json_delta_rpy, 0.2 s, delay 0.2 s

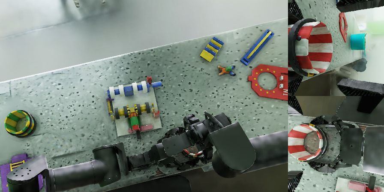R 256 -208 98, 1 0 -100, 98 22 1, 105. L 257 -221 18, 14 -96 -25, -99 -14 0, 96. Camera 148 -13 1018, 31 -5 -95, -17 -99 0

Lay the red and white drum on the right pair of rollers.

{"right": {"position": {"x": 18.7, "y": -14.7, "z": 13.6}, "rotation": {"roll": 4.0, "pitch": -0.4, "yaw": -3.1}}, "left": {"grip": 0.52}}
